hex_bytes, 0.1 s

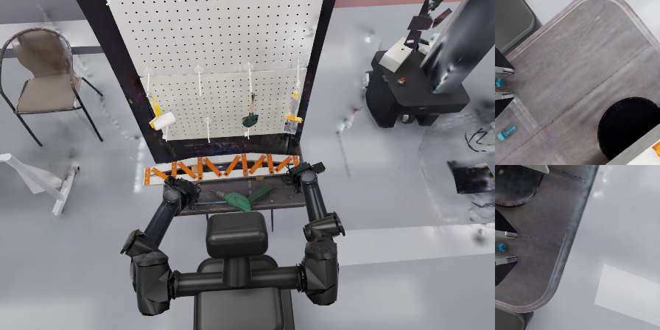R 245 1423 657, 9 100 4, 40 1 -92, 19. L -284 1423 570, -3 100 2, 57 0 82, 19. Camera 1452, -1 87 49, 100 1 0

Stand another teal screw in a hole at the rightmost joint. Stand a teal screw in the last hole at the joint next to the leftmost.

7FE7FD828800800800CEB8027FC825800800800D03
